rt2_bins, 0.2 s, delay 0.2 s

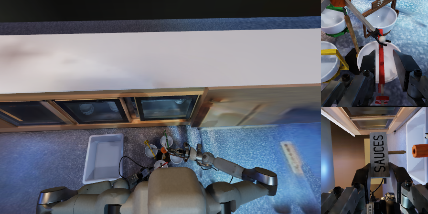R 319 -33 376, 26 96 -1, 1 -2 -100, 25. L 203 70 279, 41 -72 -56, -87 -49 0, 23. Camera 37 43 1508, 50 -3 -87, -5 -100 1

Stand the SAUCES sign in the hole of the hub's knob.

0 129 128 126 126 127 125 255 128 128 128 128 128 128 196
